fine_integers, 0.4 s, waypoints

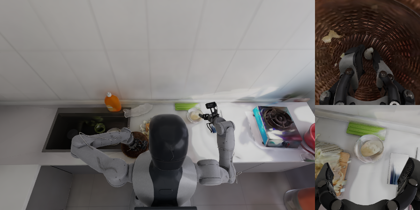R 459 -352 292, 78 20 -59, 24 -97 -2, 121. L 262 198 29, -11 -31 -94, -94 34 0, 13. Camera -147 36 1379, 53 -1 -85, -1 -100 0
45868,-35228,29194,-26735,-3071,-13570,12060,26245,19842,2870,16402,-23363,2761,1345

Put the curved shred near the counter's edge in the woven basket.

45868,-35228,29195,-26736,-3071,-13571,12060,26022,19896,2307,16390,-23365,2752,2528
